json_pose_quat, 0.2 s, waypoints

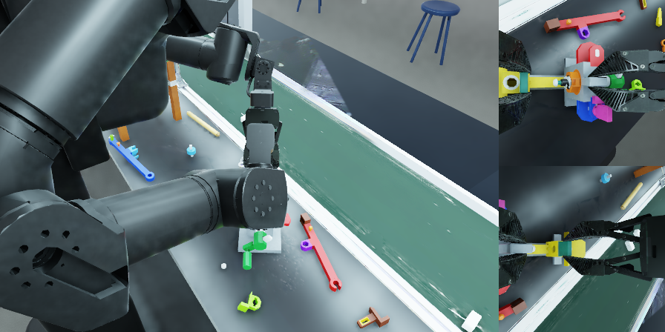R 167 -145 129, 42 56 -72, 81 -59 1, 12. L 222 -69 106, -29 -40 -87, -79 61 -1, 25. Camera -169 -601 717, 42 62 -66, 83 -56 0
{"right": {"position": [0.167, -0.145, 0.129], "rotation": [0.165, -0.825, -0.421, -0.339], "gripper": 0.012}, "left": {"position": [0.222, -0.069, 0.106], "rotation": [0.224, 0.427, -0.868, 0.119], "gripper": 0.025}}

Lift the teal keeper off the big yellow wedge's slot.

{"right": {"rotation": [0.165, -0.825, -0.421, -0.338], "gripper": 0.000}, "left": {"position": [0.218, -0.074, 0.106], "gripper": 0.000}}
